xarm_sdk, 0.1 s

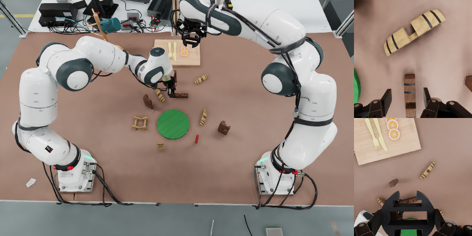R 530 -77 366, 0 0 -100, -24 -97 0, 84. L 425 13 48, -1 -20 -98, 100 -1 -1, 54. Camera -281 -27 1123, 44 2 -90, 2 -100 -1
right.set_servo_cartesian([530.2, -77.4, 365.8, -179.8, -0.2, -14.1])
right.set_gripper_position(792)
left.set_servo_cartesian([425.3, 13.2, 48.4, -179.6, 11.7, 89.6])
left.set_gripper_position(516)

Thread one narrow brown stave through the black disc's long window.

right.set_gripper_position(415)
left.set_servo_cartesian([428.2, 4.3, 30.4, -180.0, 12.3, 89.8])
left.set_gripper_position(519)
